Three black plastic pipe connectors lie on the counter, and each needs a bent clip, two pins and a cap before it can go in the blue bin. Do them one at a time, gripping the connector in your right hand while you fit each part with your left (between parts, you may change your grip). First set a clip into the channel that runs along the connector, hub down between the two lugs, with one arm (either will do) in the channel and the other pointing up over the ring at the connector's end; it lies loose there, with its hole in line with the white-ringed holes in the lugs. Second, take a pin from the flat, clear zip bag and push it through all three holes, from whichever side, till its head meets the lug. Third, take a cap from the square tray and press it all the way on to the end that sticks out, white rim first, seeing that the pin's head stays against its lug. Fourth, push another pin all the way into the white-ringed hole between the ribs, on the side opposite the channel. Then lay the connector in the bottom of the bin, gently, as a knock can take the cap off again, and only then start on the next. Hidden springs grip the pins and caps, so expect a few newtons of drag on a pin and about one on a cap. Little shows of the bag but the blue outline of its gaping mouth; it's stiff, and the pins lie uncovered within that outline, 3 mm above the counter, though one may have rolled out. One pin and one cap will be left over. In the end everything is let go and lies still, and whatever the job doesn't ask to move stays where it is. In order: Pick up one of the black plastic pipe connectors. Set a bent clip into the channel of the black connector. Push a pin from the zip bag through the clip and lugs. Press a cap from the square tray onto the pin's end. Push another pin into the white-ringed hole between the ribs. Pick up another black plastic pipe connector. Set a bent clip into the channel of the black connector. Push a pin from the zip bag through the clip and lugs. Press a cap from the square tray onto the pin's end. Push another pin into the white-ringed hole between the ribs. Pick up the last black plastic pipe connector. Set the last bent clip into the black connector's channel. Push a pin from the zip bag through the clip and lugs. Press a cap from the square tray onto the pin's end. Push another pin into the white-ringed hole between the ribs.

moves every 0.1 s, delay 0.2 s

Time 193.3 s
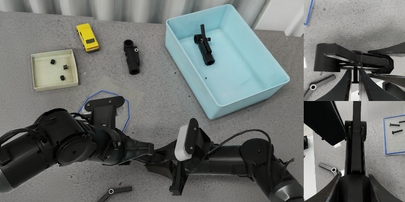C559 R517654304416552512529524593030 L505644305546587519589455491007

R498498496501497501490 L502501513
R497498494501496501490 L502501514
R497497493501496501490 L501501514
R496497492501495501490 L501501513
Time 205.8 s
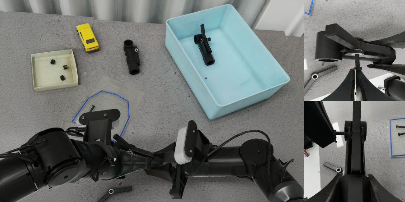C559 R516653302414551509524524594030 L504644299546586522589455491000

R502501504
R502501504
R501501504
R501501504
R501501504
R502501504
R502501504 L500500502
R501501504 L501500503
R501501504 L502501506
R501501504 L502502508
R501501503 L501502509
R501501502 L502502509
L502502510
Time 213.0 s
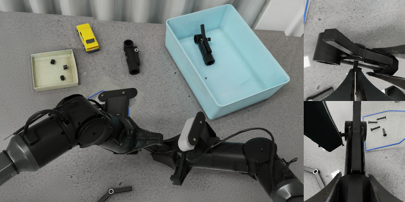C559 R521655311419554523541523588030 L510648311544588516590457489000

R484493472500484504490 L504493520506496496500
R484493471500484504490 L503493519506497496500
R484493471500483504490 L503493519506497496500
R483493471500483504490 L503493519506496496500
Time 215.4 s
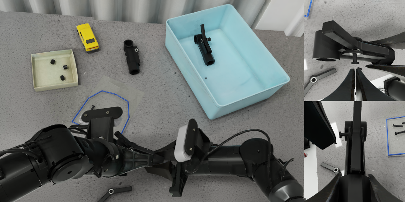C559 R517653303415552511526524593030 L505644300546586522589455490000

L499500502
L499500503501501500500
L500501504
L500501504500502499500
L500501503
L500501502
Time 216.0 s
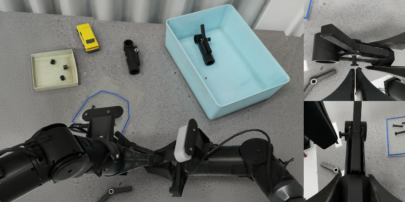C559 R517653303415552511526524593030 L505644301546586522589455489000

hold
hold
hold
hold
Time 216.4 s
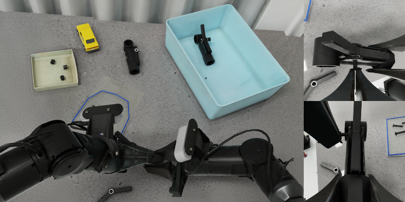C559 R517653303415552511526524593030 L505645302547586522588455488000

L500501502
L501501504
L502501506
L502501508
L502501509
R499499497 L502501509
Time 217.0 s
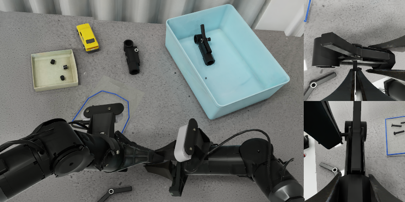C559 R517654304415552512527524593030 L505645302547586521588455488000

R499499496 L502501510
R498499496 L502502511
R498499495499497501490 L502502512
R497498493499496501490 L502502513
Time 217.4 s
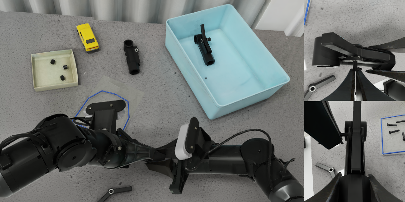C559 R518654305416552514530523593030 L506646304547586520588454488000

R496498492499495502490 L502502513
R495498490499495502490 L501502514
R494497489499494502490 L501502515
R494497488499493502490 L501503516
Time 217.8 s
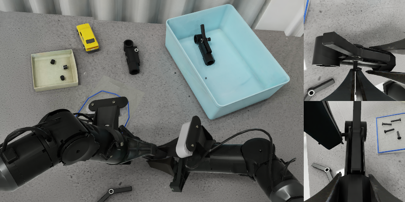C559 R519654307417553516533523592030 L507646306547586519588454488000

R493497487499493502490 L501502517
R492497486499492502490 L500503517503498500500
R491496484499491503490 L500500500500500500500
R491496483499491503490 L500500500
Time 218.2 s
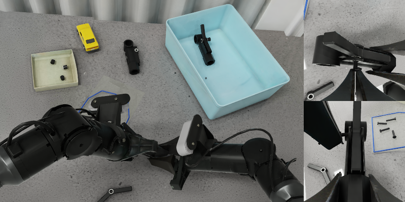C559 R519655308418554519535522591030 L508646308548586518588454487000

R491496483499491503490
R491496483499491503490
R491495484499491503490 L500500502
R491495484499491503490 L500500502
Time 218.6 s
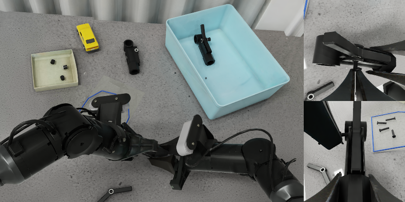C559 R519655308418554519535522591030 L508647307547586518588454488000

R491495484499491503490 L500498504
R491495484499491503490 L500497505
R491495484499491503490 L500495506
R492496486499492502490 L501493509
R492496487500492502490 L502493512
R493496487500492502490 L502492515503499498500
R493496487500492502490 L503492517503498498500
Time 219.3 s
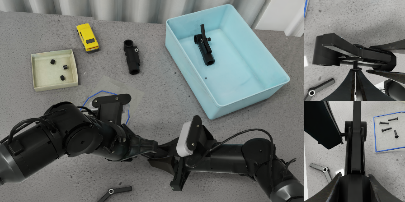C559 R519655307417553517534523591030 L507646307546587515589455487000

R493496487500492502490 L504493519504498497500
R492497487500492502490 L505494520504497497500
R492497486499492502490 L505495521505497497500
R492497485499491502490 L505494521505497497500
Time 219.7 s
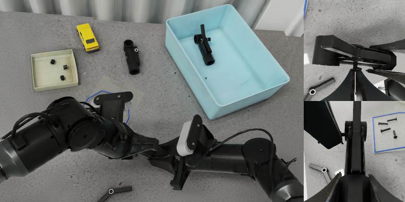C559 R519654308417553518535523591030 L507646307545588513589456487000

R491496483499491503490 L504494520505497496500
R490496482499490503490 L504494519505497496500
R490496482499490503490 L503494518505497496500
R490496482499490503490 L503494518505497497500
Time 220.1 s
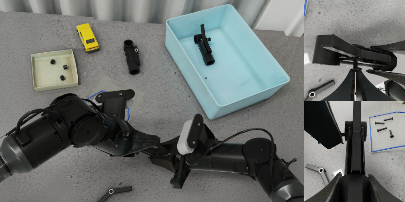C559 R520655309418554520537522590030 L508646308545588513589456487000

R490496481499489503490 L503494517505497497500
R490496481499489503490 L503494517505497496500
R490496481499489503490 L503494517505497496500
R490496481499489502490 L503494517506497496500
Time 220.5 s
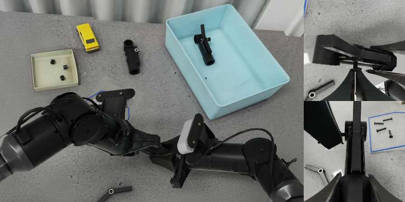C559 R520655309418554520537522590030 L508646309545588513589456487000

R489496481499489502490 L503494517506497496500
R490496481499489503490 L503494516505496496500
R490496481499489503490 L502495518506497496500
R490496481500489502490 L501495519506496496500
R490496481500489502490 L501496521506496497500
R490496481499489503490 L502496522505496497500
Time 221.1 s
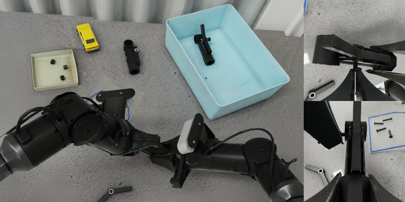C559 R520655309418554520537523590030 L508646309545588512589456487000

R490496481499489503490 L502496523505496496500
R489496480499489503490 L503496523506496496500
R489496479500488503490 L502496522506496497500
R489495479500488503490 L502496522506496497500
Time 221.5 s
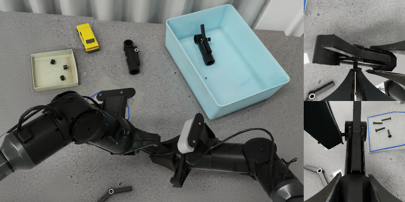C559 R520655309418554521538523590030 L508646309545588512589456487000

R489495479500488503490 L502495521506496497500
R488495479499488503490 L502495520506496497500
R488495478499488503490 L501495520506496497500
R488495478499488503490 L501495520506496497500
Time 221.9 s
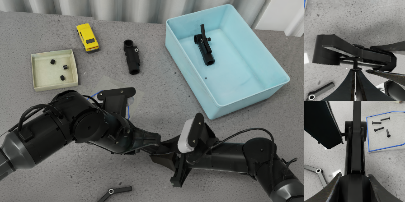C559 R520655310419554521538522590030 L509646310545588512589456487000

R488495478500488503490 L501495520506496497500
R488495478500488503490 L502495520506496497500
R488495478499488503490 L502494520506496496500
R488495478499488503490 L503492521506496496500
R488495478500488503490 L504492522506496497500
R488495478500488503490 L504493524506496497500
R488495477500487503490 L505493524506496496500
R488495477499487503490 L505493524507496496500
R487495476499486503490 L504493523507496496500
R487495475499486503490 L503493522507496496500
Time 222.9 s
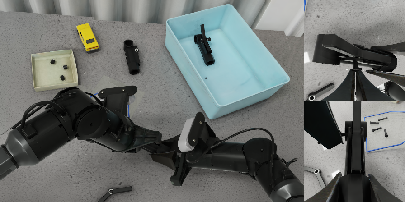C559 R521655310419554523540522589030 L509647311545589511589457487000

R486495475500486503490 L503493522507496496500
R486495475500486503490 L503493522507496496500
R486495475500486503490 L503493521507496496500
R486495475500486503490 L503492521507496496500
R486494475500486503490 L503492521507496496500
R486495474500486503490 L503492521507496496500
R486495474499486503490 L496492501508495495500
R486495475499486503490 L488492480508495495500
R487494475500486503490 L484492468508495496500
R491495481500489503490 L483493463507495497500
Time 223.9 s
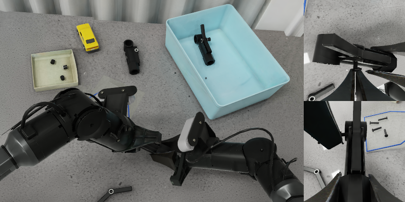C559 R520655310418554521538523590030 L508647310545588513589456487000

R496497490500494501490 L488495475505497498500
R500499498 L493497487503498499500
R502501503 L497498498
R502501505 L499498501
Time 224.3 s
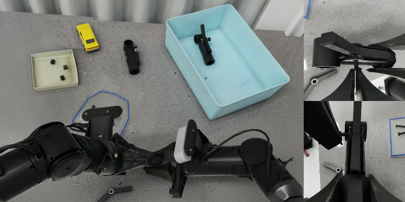C559 R516653302414551509524525594030 L504645300547586521588455488000

R502500505 L500499504
R503500506501503500490 L501500506
R503501506501503500490 L502500506
R502501506 L502500507
R502501505 L502499506
R502500504 L501499505
